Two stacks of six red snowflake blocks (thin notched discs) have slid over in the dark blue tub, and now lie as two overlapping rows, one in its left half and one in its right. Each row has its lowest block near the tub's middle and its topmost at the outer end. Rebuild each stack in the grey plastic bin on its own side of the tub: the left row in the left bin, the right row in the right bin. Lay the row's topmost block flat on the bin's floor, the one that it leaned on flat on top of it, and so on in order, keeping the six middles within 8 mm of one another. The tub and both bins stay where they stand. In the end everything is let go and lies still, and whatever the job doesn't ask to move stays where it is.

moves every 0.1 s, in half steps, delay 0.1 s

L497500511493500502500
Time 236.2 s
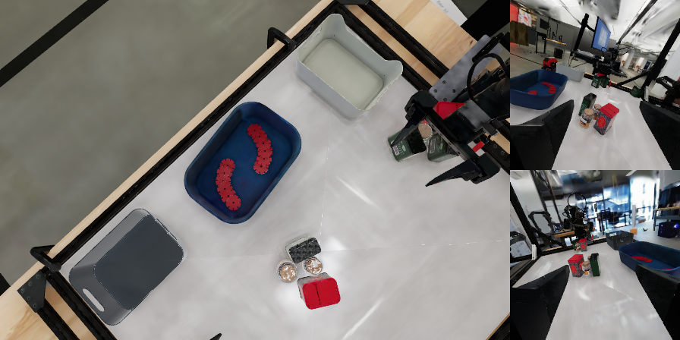C581 R565645275419508442444517581080 L494642201565504576574471439080

L498502523483500503500
L495502540472500506491
L493504551463498507491
L490504557459496508488
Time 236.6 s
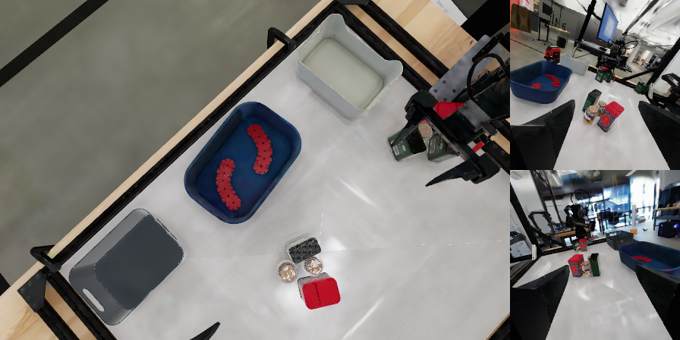C581 R565645275419508442444517581080 L493643207564517575575465444075

L493504557459496508493
L491504558461494509489
L491504558461494509493
L489504558459492511489
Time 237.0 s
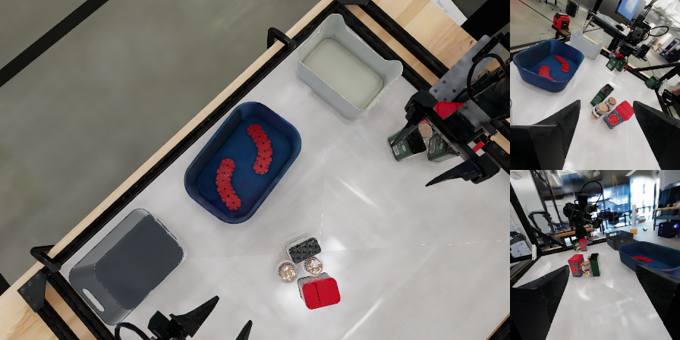C581 R565645275419508442444517581080 L491644219559542569580456459062

L489504558461490509493
L490506557462488511489
L490504557462488511493
L490502557462488514490
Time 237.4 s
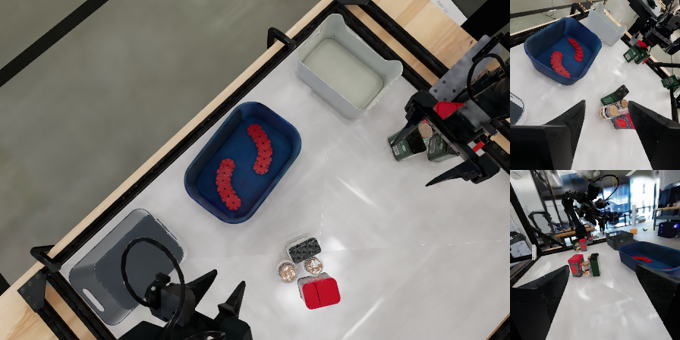C581 R565645275419508442444517581080 L489645231550564558586454477049

L489504558462486514493
L489506558464484512491
L487510557465484514495
L489512555465484516500
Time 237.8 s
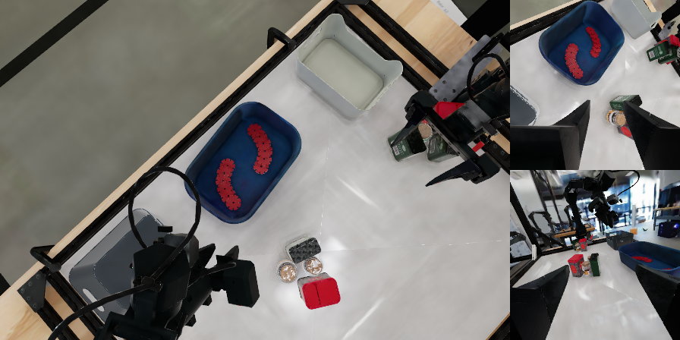C581 R565645275419508442444517581080 L487646242538582544591459497038

L489514555465484516500
L489520553465482516500
L487524551466482518500
L490532546468480519500
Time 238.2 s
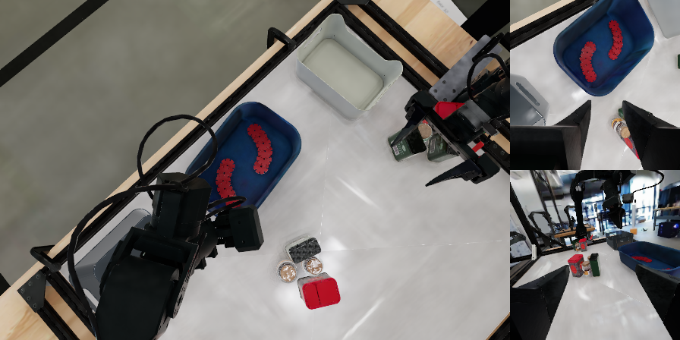C581 R565645275419508442444517581080 L485650253524594526595472516037

L493536543469482518500
L494524524480488512500
L495526514485490510500
L496530513483490512500
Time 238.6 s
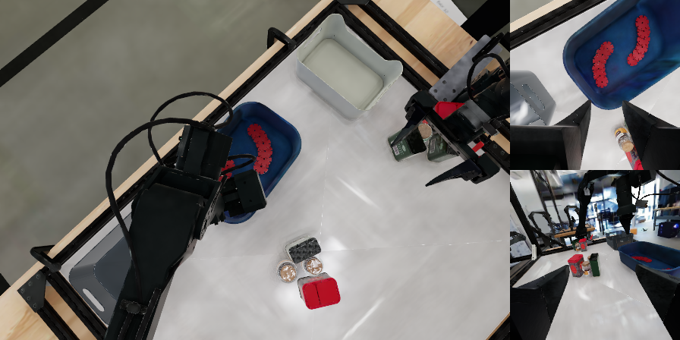C581 R565645275419508442444517581080 L484656260511599511595486529037

L496532513482488513500
L497522509489492509500
L499518504493494504500
L499518501494496503500
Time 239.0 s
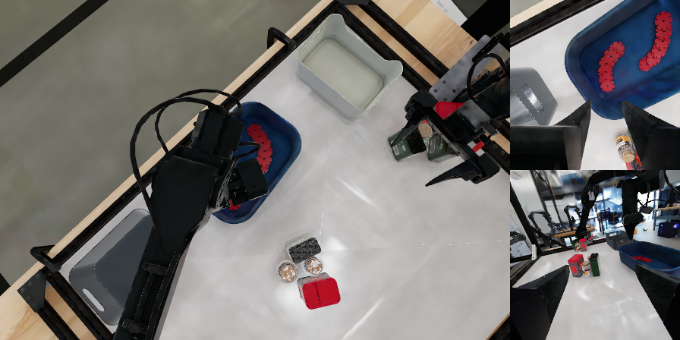C581 R565645275419508442444517581080 L483661263503600502593496536037

L499516501494496503500
L499512501496496504500
L499510499
L499510499497498503500
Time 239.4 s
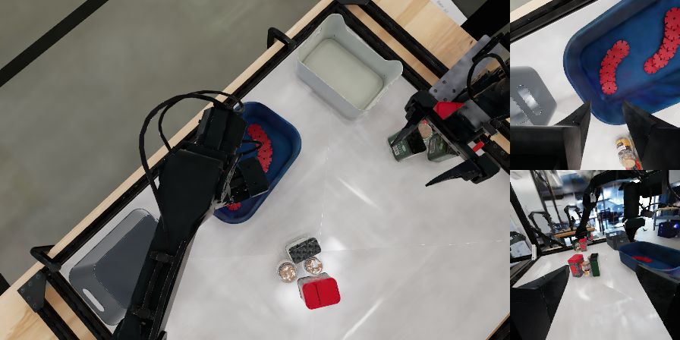C581 R565645275419508442444517581080 L483664263501600499593499538037

L497510500496498502500
L499510501
L500506500497498503500
hold
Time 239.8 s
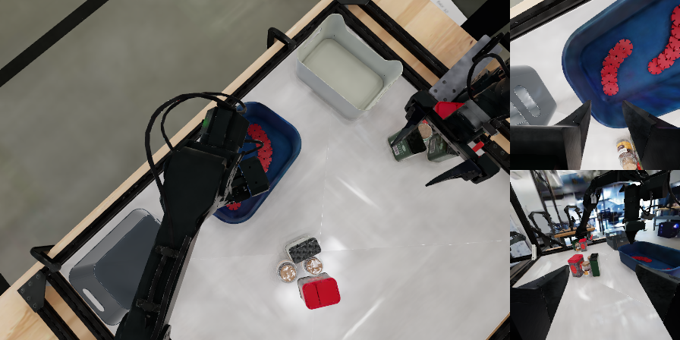C581 R565645275419508442444517581080 L483666263500600497592501538037

hold
hold
hold
hold
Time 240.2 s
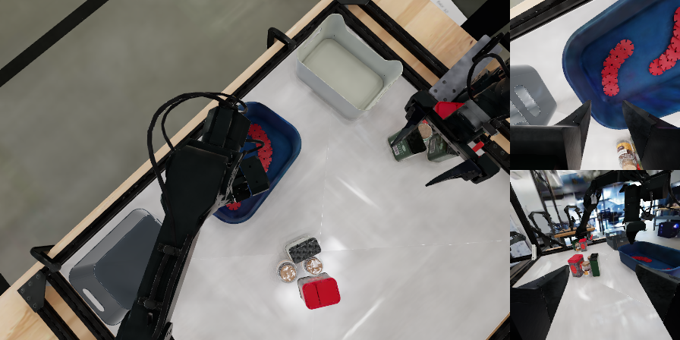C581 R565645275419508442444517581080 L483666263499600497592502539037

L513516498499494499485
L525530499498486496485
L528550499497476494470
L524564501496470493478
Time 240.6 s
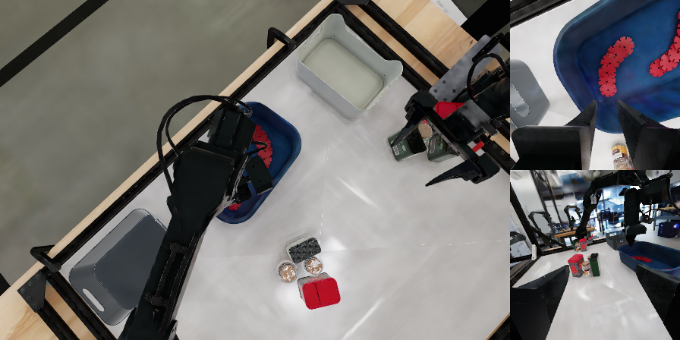C581 R565645275419508442444517581080 L486670263500600496589502545017

L514562500497474494490
L507552498498480496500
L503538500499490499500
L500528500
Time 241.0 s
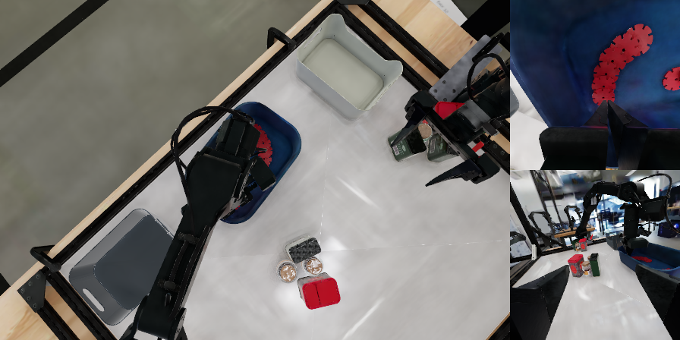C581 R565645275419508442444517581080 L489682262504600495581500559000

L499518501
L499516501
L503508503
L506502503
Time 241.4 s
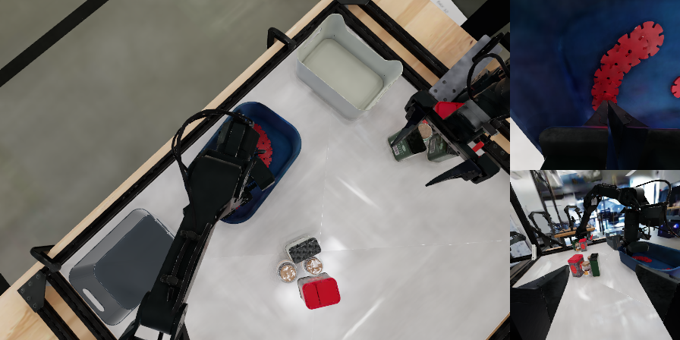C581 R565645275419508442444517581080 L489685263504600495580500560000

L514502505
L521502509
L523500511
L520500508
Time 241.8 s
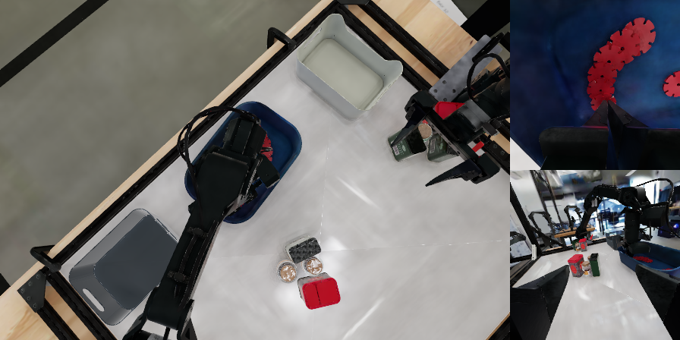C581 R565645275419508442444517581080 L492685264504600495581500559000

L511502505
L506502503
hold
L501492499
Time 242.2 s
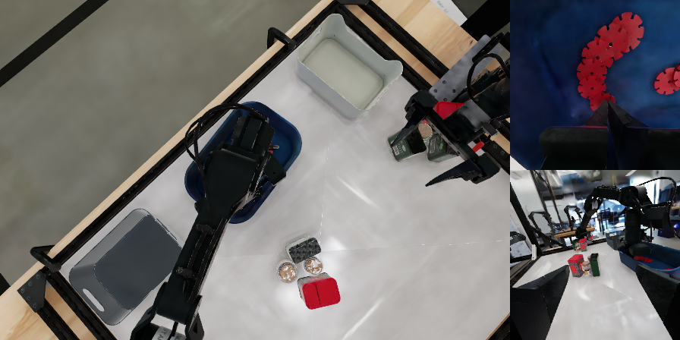C581 R565645275419508442444517581080 L494685265504600495581500559000

L501484499
L497486497497500497536
L494488497494500494536
L493492496493500493528
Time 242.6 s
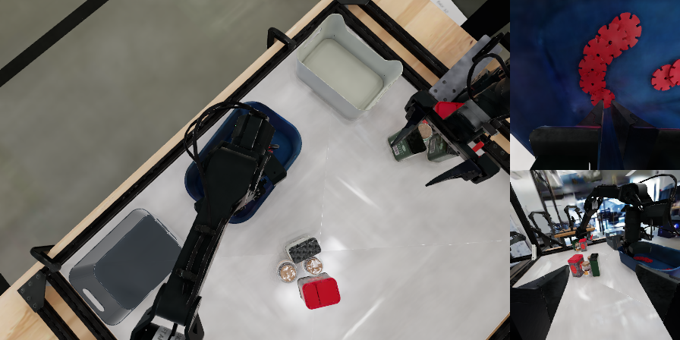C581 R565645275419508442444517581080 L494683265505600493580500559018

L494494497493500493508
L497500497494500497500
hold
hold
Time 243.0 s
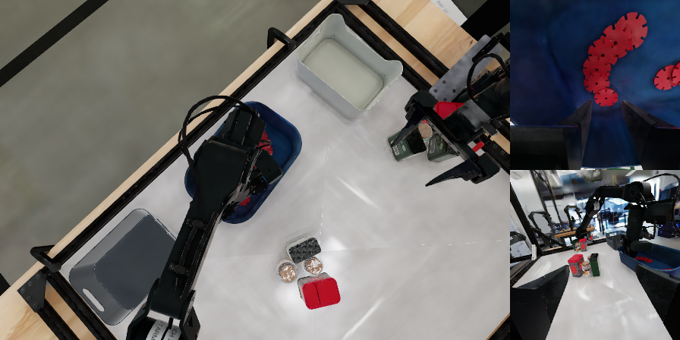C581 R565645275419508442444517581080 L493682264509599489580500560036

hold
hold
L500498500499486499500
L500498500497470497500
L503500500494464497500
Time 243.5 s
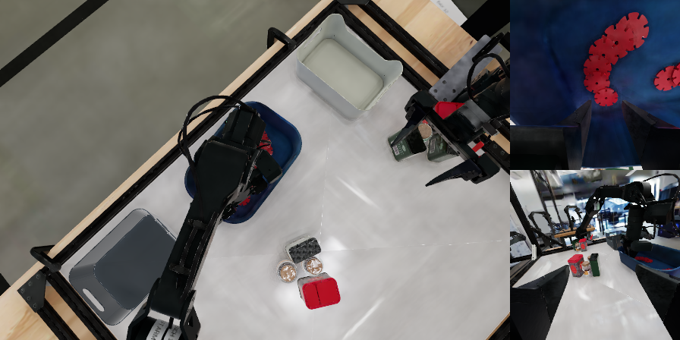C581 R565645275419508442444517581080 L493682264509599489577500564036

L501500501494462497500
L500500500496478499500
L499502499497492500500
hold
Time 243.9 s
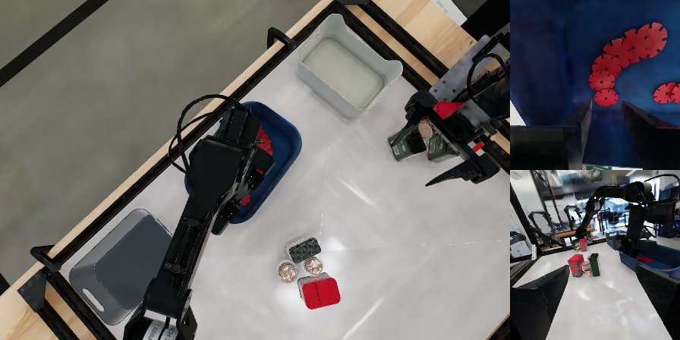C581 R565645275419508442444517581080 L493682264512599488562502579036

hold
hold
R492498503507500498500 L501510499498500496500
R485496507516498498500 L501520499496500493500
R472494512527496498493 L501520499497500494500
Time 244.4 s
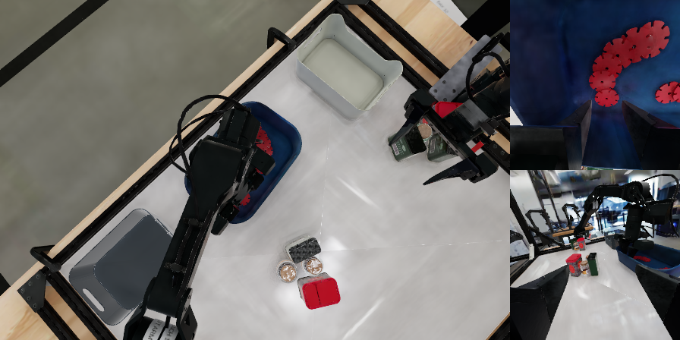C581 R563645276419511443445515582080 L493683264513598487562502578036

R464498515537496496493 L500516500
R459500517538494495491 L501512499
R457500517538492495494 L501504501
R455500518538490495492 L500502500499500501486
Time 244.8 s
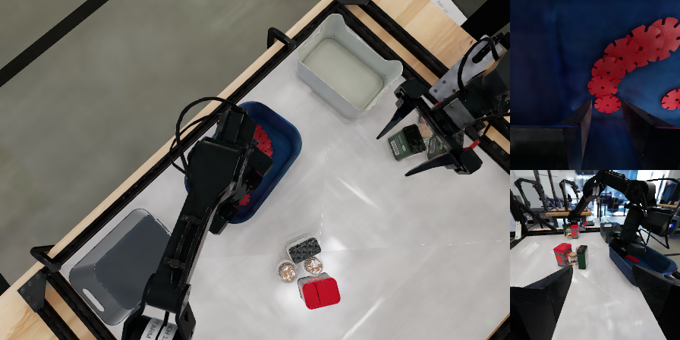C581 R556645279421527445442497581070 L493685264515598487562501578036

R458500518538490495494 L501502499499500501486
R458502518537490493492 L500502497500500500491
R458502518537488493495 L500502497500500500492
R457502519537486493492 L500488500500500500492
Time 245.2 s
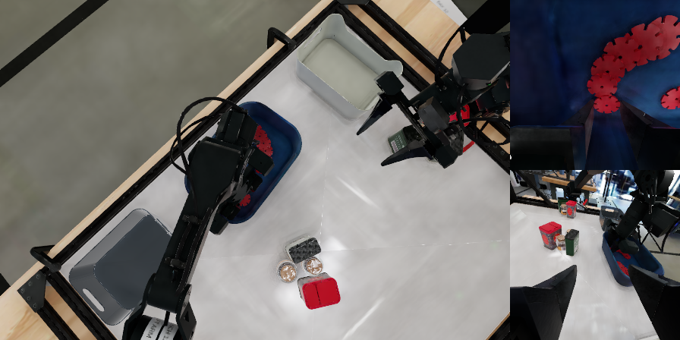C581 R547646283427545449436480574060 L494685264515598487562501578030

R457502519534486494495 L499474501500500503492
R457502519534484494492 L497450500504502501490
R457502519535484492495 L497436497507504501490
R457502519535482492492 L487432493509504503490
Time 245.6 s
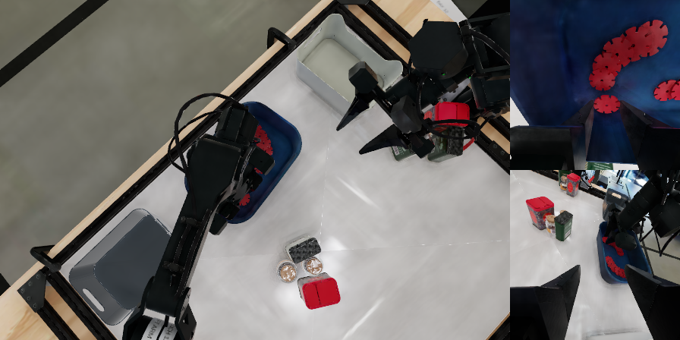C581 R539646286435561454427467560051 L493680264514598487563501578030

R458502518534482491495 L478432488509504503490
R458502521532480489492 L467440480504504504490
R458502518531478491495 L458450474500504506490
R457502519531478491492 L448462470500504506490
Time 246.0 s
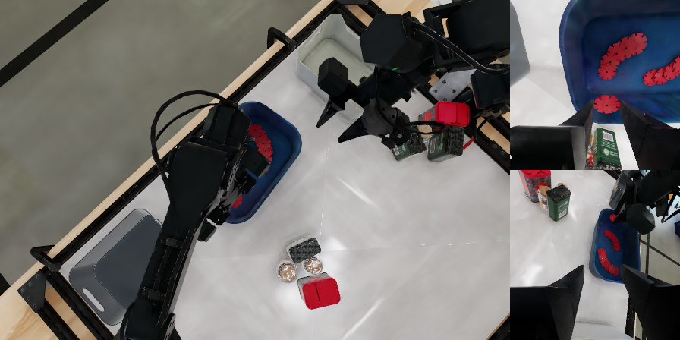C581 R530647290446575461417461541042 L489667262512599491565499576030

R457504519529478489495 L445468467499504504490
R458502521528478488500 L443476467502504504490
R459504519528476488500 L440482465504502504490
R459508519529476487500 L440490462504504504490
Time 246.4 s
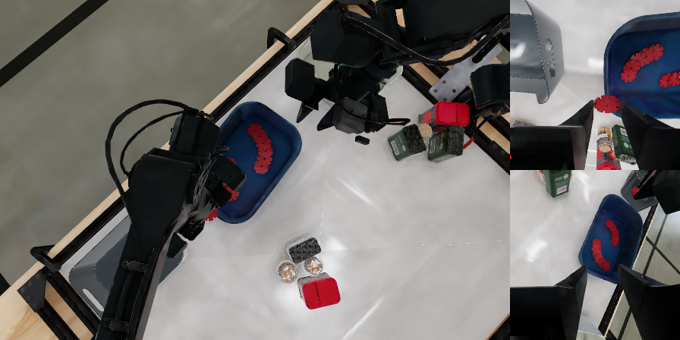C581 R522647294458585469410462519036 L477661255508599490567502575030

R458508518528476485500 L440494465504504504490
R458510521525474485500 L441496463504504504490
R459512519525474485500 L440498465503504503490
R461516518524472484500 L440498465504504504490
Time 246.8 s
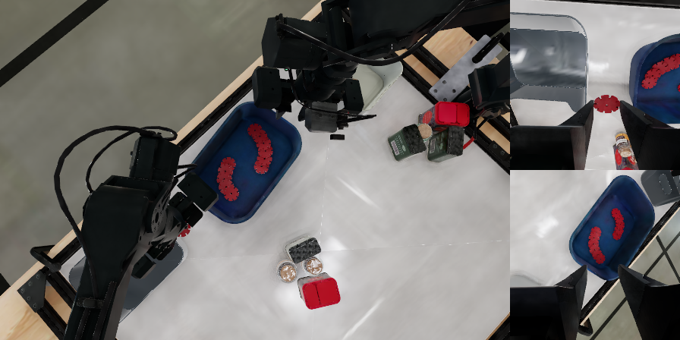C581 R513649298471594479405470495036 L465659248506600493568501573030

R461520518524472484500 L440500465504504504490
R464524518521472484500 L440500462503504506490
R469528518521474484500 L443500465
R483518509511484488500 L463498478
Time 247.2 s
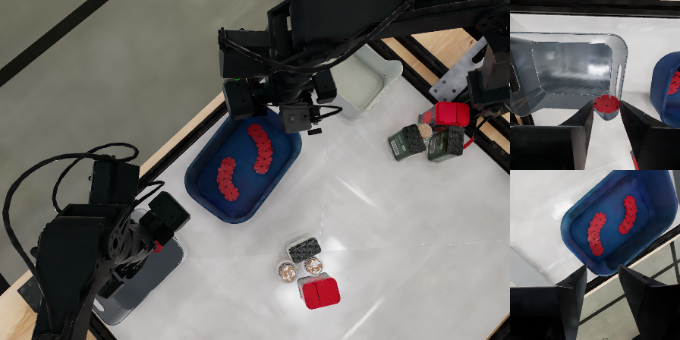C581 R506654302485598490405483473036 L453659241503600494570502571030

R489520506510486490500 L470498482503502503490
R487522505510484490500 L468498481
R487524505511484488500 L466500478503502503490
R493516504508488491500 L476500485
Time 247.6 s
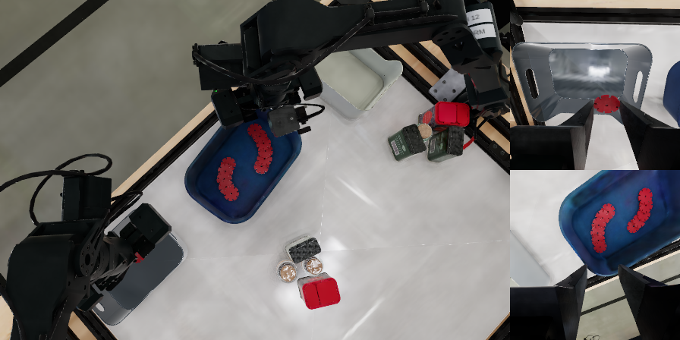C581 R503658303494600496408493462036 L446659237502600495571502571030

R496512502504492496500 L483498489
R499514501503494497500 L484498490
R499514501503496497500 L484498490501502501490
R500510500501496496500 L488500492
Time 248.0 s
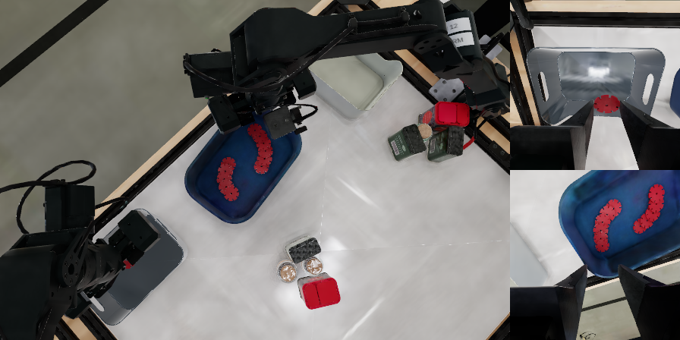C581 R502661304497600499410497457036 L442659234502600496571502570030

R499508499 L490500493
R500506500501496499500 L491500495
R501508501 L491498495
R500508500503498497500 L491498495
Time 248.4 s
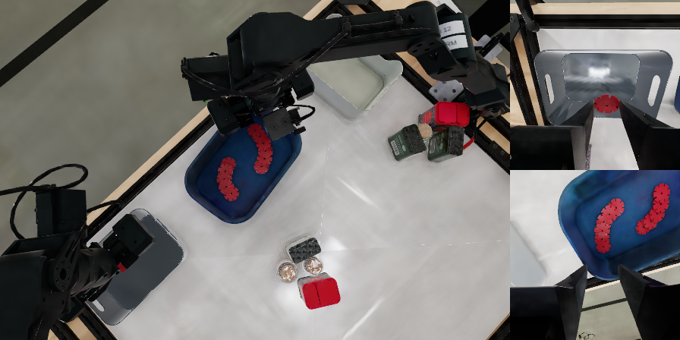C581 R502662304499600500411499455036 L440659233501600496572502570030

R499506501 L491498495
L497500497
hold
hold
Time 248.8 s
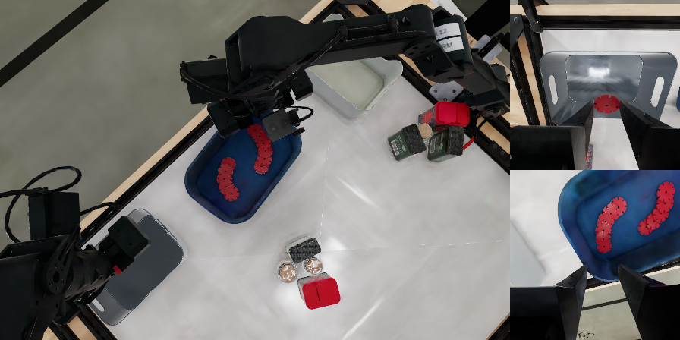C581 R502663304500600501411500454036 L439659232501600496572502570030

hold
hold
hold
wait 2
R494514492501494501489 L500504500
